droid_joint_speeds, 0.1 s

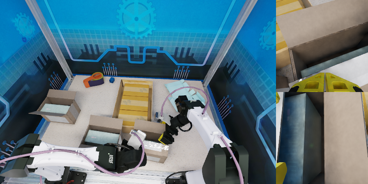R joints 6 84 66 -75 -38 -71, 217 -173 149, -13 61 -79, 96 -12 -25, 93. L joints -80 89 63 -27 -42 -40, 153 -57 159, 71 -36 -61, -47 -88 -3, 1. Camera -83 -67 818, 65 4 -76, 6 -100 0

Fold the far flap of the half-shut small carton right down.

[0.06, -0.26, -0.17, 0.19, 0.08, 0.03, 0.00, 0.02, 0.07, -0.03, -0.04, 0.12, -0.01, 0.99]
